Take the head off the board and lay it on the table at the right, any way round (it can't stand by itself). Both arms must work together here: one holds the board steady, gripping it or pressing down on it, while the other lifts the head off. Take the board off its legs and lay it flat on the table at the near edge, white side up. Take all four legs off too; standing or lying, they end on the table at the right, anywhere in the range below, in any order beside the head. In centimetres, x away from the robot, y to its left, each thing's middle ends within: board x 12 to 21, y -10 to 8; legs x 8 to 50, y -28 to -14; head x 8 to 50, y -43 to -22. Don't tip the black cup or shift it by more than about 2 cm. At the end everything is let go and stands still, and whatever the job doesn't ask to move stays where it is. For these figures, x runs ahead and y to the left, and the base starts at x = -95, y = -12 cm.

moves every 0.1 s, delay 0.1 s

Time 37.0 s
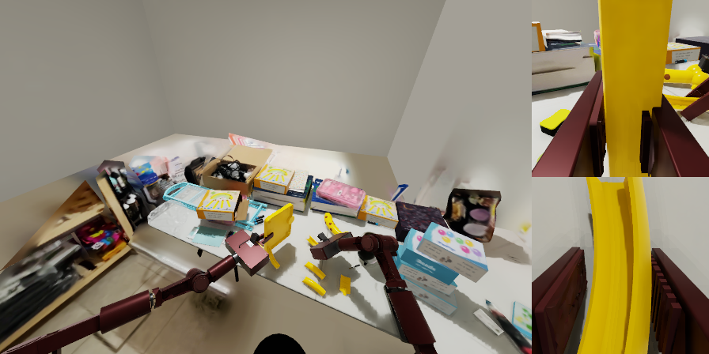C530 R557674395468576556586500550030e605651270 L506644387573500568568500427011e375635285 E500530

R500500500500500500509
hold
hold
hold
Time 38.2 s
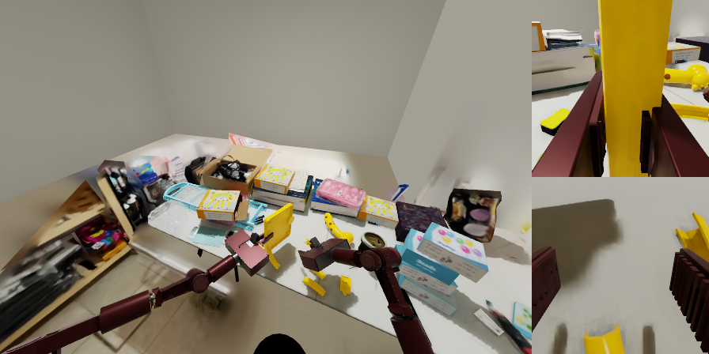C530 R540661378462566565586500551055e600656256 L506644386573500568568500427011e375635285 E500530

R457500456508499505500
R456499455508499505500
R458504485508499505500
R460509515507500505500
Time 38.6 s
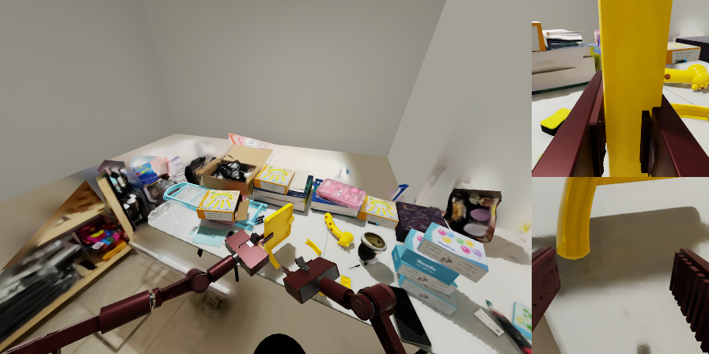C530 R519662362456553572585500552055e594658236 L507644386573500568568500427011e375635285 E500530

R471512525504500503500
R479514525
R487512520
R491508515
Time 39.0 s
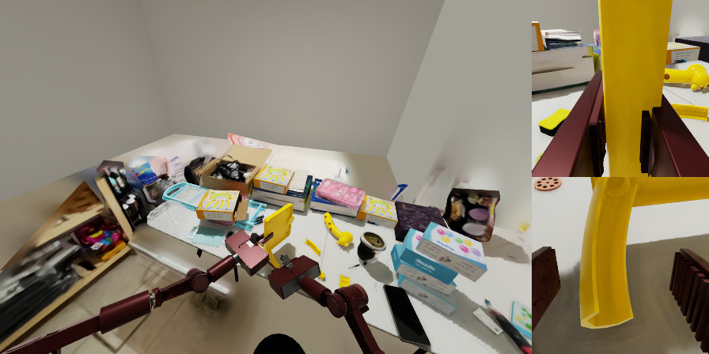C530 R510667372455549574585501552055e589658239 L506644387573500568568500427011e375635285 E500530

R495504508500500500460
R498501503500500500460
R499500502500500500467
R500500501501500499473
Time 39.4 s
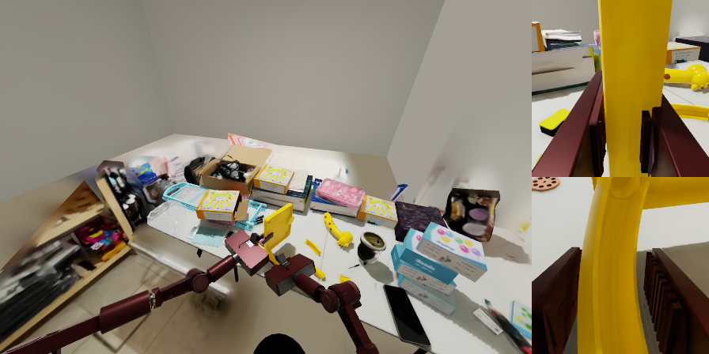C530 R508669373454549574585501552028e587658242 L506644387573500568568500427011e375635285 E500530

R501500500501500500473
R501500500500500500473
hold
hold
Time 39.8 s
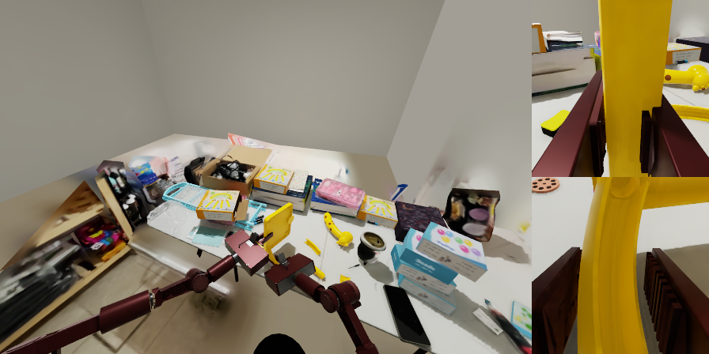C530 R508668374454549574585500552028e588658241 L506643387573500568568500427011e375635285 E500530

hold
R508500492
R515500484
R520498479
R522495477
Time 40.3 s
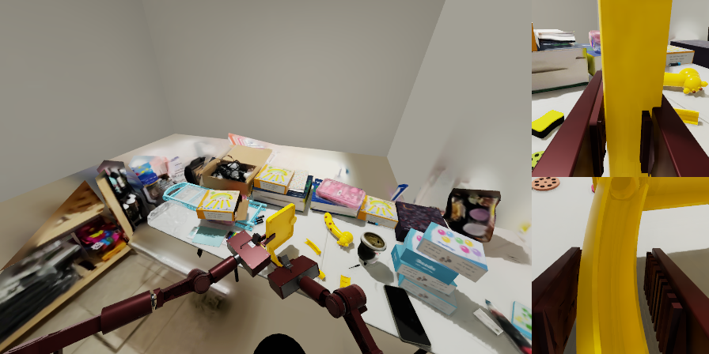C530 R513667369454548575585501552028e593658238 L509643384574500567567495426012e375635285 E500530

R534491485498496498490 L497500503503499502490
R546487495496493497490
R555489512494490495490
R556495524493488494490
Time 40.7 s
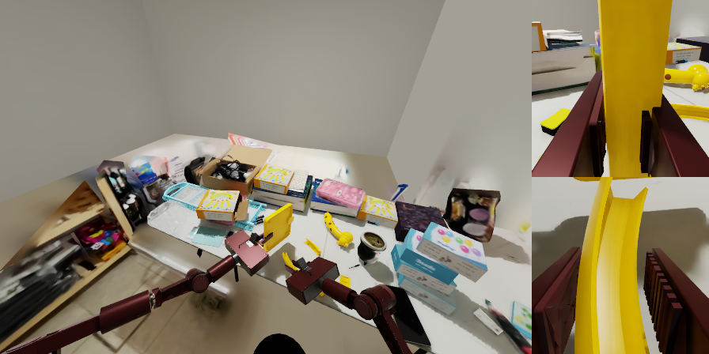C530 R527664365450553568581500559028e606657240 L506644387573500568568500427011e375635285 E500530

R557494528493487494490
R557493530493486494490
R538512519495491496490
R519529510498497498490
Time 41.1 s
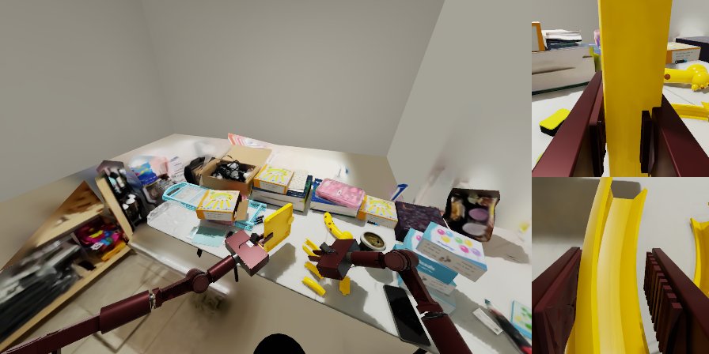C530 R553663378444565552568499574028e624651258 L506644387573500568568500427011e375635285 E500530

R505531501
R501522500
R500511500
R500503499
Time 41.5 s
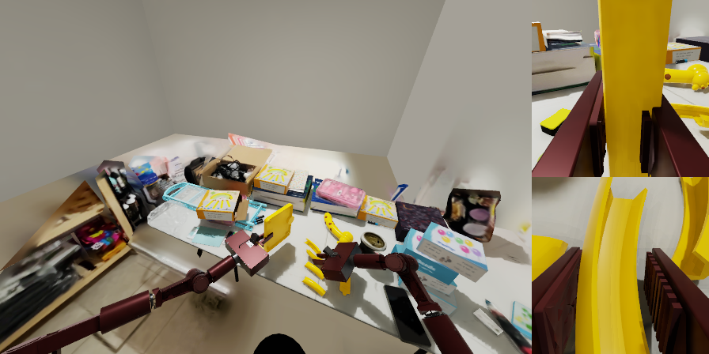C530 R555673378445566550567499574028e626650257 L506644387573500568568500427011e375635285 E500530

hold
hold
R499500500500500500516 L499502495503497504490
R499500500500500500516 L498503489506493509490
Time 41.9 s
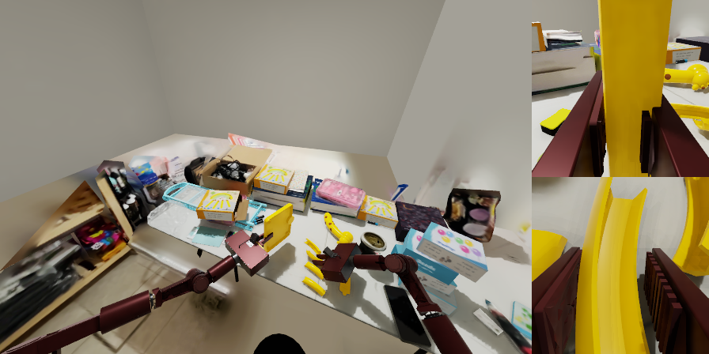C530 R555674378445566550567499574031e626650257 L506643387572500569569503428011e376636283 E500530

R500487500500500500509 L497503485508490509490
R500487500 L499506485506491507490e516520468
R500481501 L497508482507489510490
R498465489500500500517 L496509478513488518490
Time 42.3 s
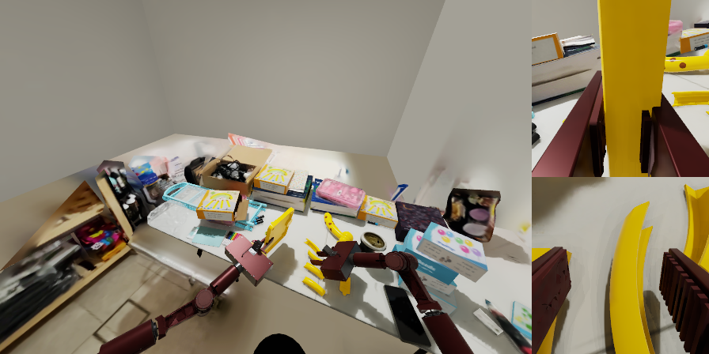C530 R553670377444566550566500575044e626650258 L505644381563500578576522439011e384647268 E500530

R496451479500500500517 L497512474514488521490
R495458467500500500505 L497512476514491523490
R494466460 L498513478514493525490
R496480467 L498514480514494525490
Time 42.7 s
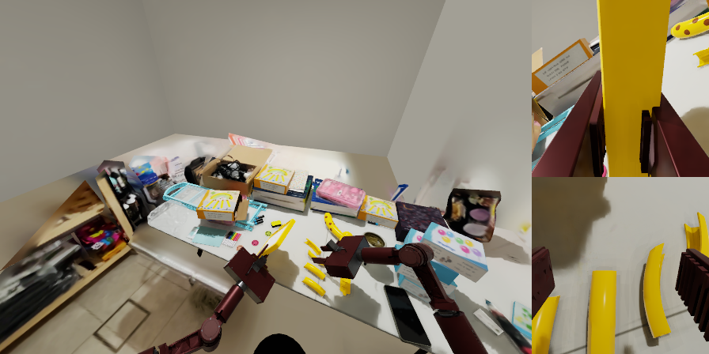C530 R551650364443566550566500575061e628649258 L503650371548501588568563462011e386650261 E500530

R498488480 L498514480513495525490
R499494491 L498517481513496526490
R500498498 L498519483513497526490
L498522486513498526490
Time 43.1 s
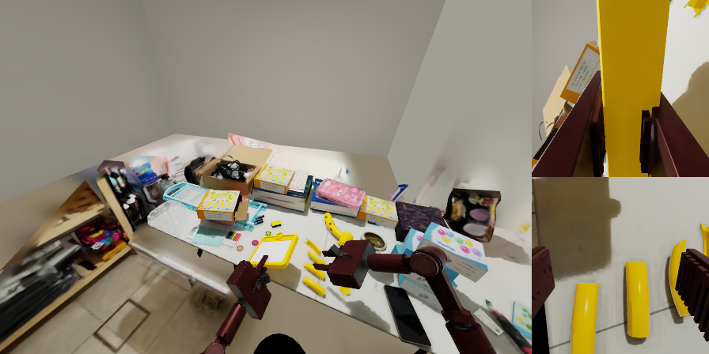C530 R550647359443566550566500575061e629649255 L502656363542499591539590483011e387651258 E500530

L498526488512499527490
L499525490510500523490
L499522492508500519490
L500521496505500512490
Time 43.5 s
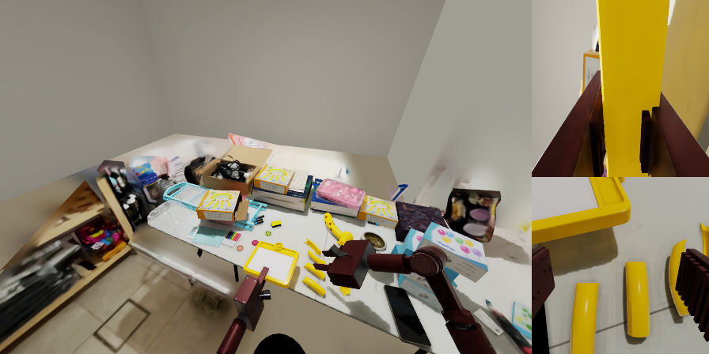C530 R550647359443566550566500575061e629649255 L502667359542500591505600498011e387651257 E500530

L500520498502500504490
L500517499
L500516500
L501509501
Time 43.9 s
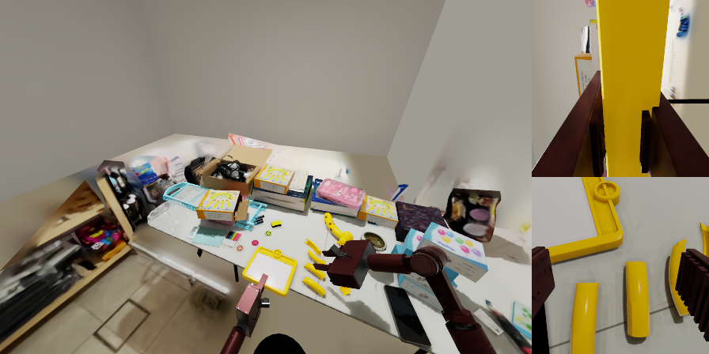C530 R550647359443566550566500575061e629649255 L501674358541499591500600500011e387651257 E500530

L501502500
hold
hold
L500501500500500500534
L500500500500500500534
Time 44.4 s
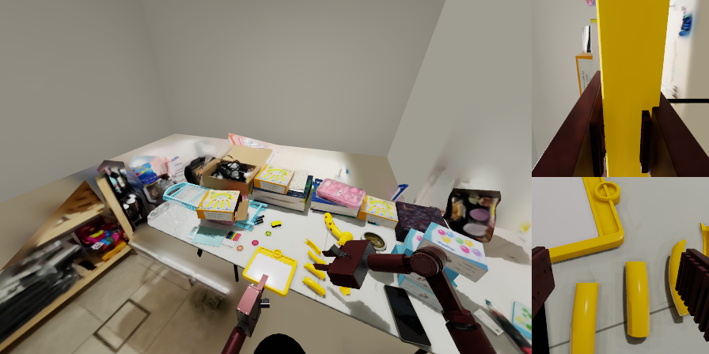C530 R550647359443566550566500575061e629649255 L501675358541499591501600501018e388651257 E500530

L501500500500500500519
hold
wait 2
L494500490500502500500
L488500481500504500500
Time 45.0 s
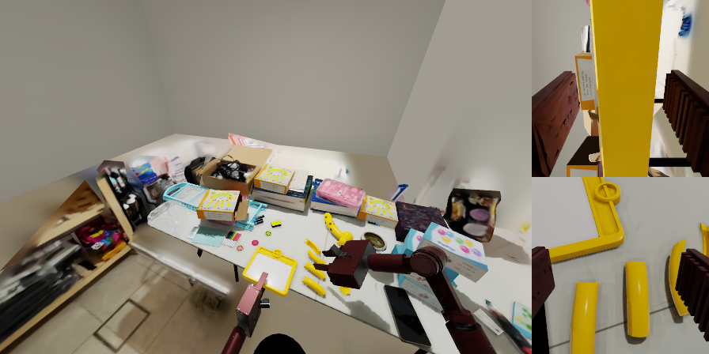C530 R550647359443566550566500575061e629649255 L501674357542498591502600501045e385651256 E500530

L483500473500506500500
L480500466500506500500
L483501473500505501500
L488502482500504501500
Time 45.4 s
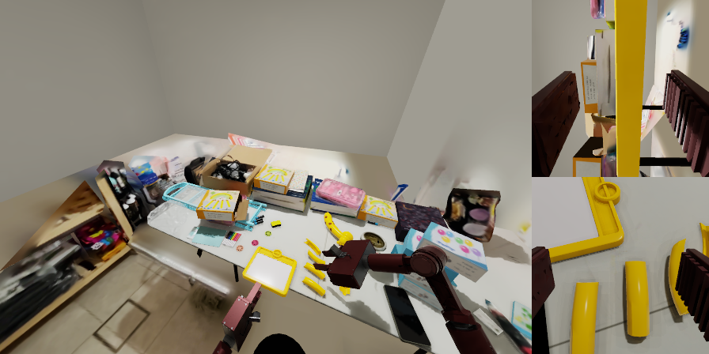C530 R550647359443566550566500575061e629649255 L494674346548499587501600501045e375649253 E500530

L494502492
L499500499
L500500500
hold
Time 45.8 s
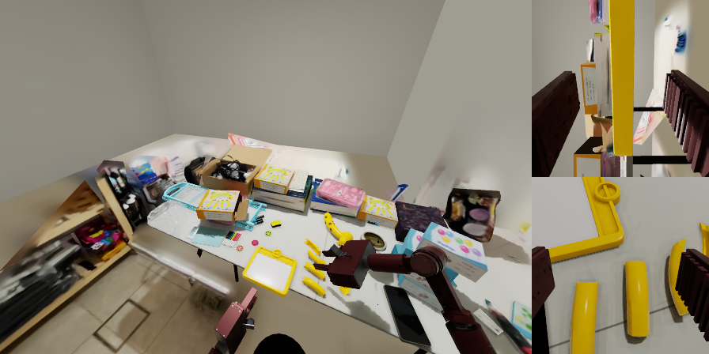C530 R550647359443566550566500575061e629649255 L491675343551499586500600501045e370647251 E500530

hold
hold
hold
hold
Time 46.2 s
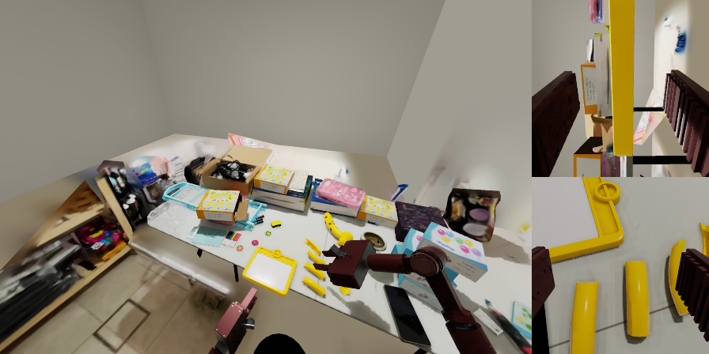C530 R550647359443566550566500575061e629649255 L491675343551499586500600501045e370647251 E500530

hold
hold
hold
hold
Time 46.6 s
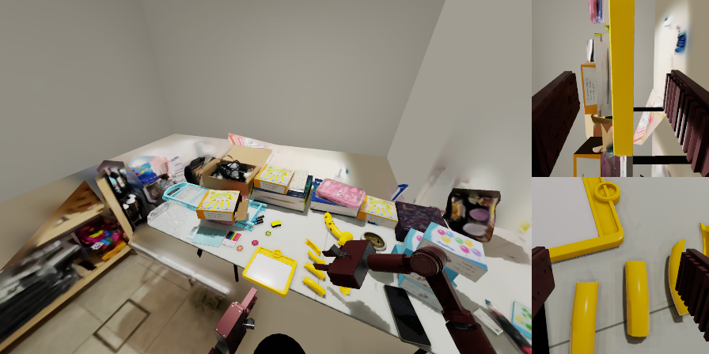C530 R550647359443566550566500575061e629649255 L491675343551499586500600501045e370647251 E500530

hold
hold
hold
hold
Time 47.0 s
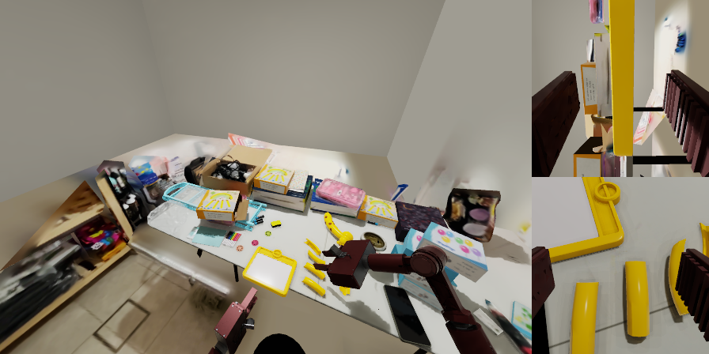C530 R550647359443566550566500575061e629649255 L491675343551499586500600501045e370647251 E500530

done
